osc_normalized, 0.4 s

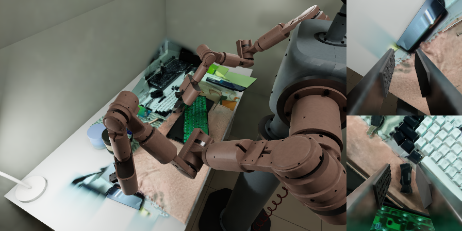R 507 -129 32, 37 29 -88, 61 -79 0, 34. L 428 414 127, 0 1 -100, 67 -74 0, 26. Camera 137 677 822, 32 -65 -69, -90 -44 0

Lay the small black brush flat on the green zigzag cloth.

[0.016, -0.018, -0.015, 0.006, -0.014, 0.012, 0.22, 0.000, 0.000, 0.000, 0.000, 0.000, 0.000, 0.41]
